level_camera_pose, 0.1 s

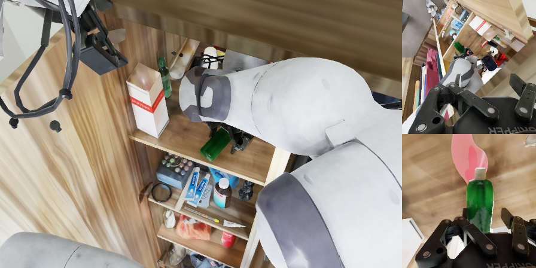R 56 813 540, -12 99 -2, 75 8 -66, 66. L -123 367 425, 27 88 40, -28 -32 91, 88. Camera 835, 0 82 57, 100 0 0
R514703385488599498575508434066 L469592356527588540472468591088

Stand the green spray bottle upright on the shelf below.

R513704387487599498575509435065
